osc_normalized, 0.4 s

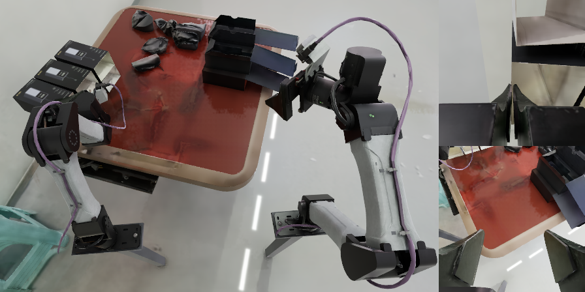R 256 -214 353, 70 63 -32, 67 -75 -1, 87. L 448 490 148, 65 76 -1, -2 1 -100, 2. Camera -166 -35 861, 48 -2 -88, -8 -100 -2

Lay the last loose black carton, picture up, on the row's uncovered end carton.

[0.000, 0.000, 0.000, 0.000, 0.000, 0.000, -1.00, 0.018, -0.007, -0.045, 0.000, 0.006, -0.006, 1.00]
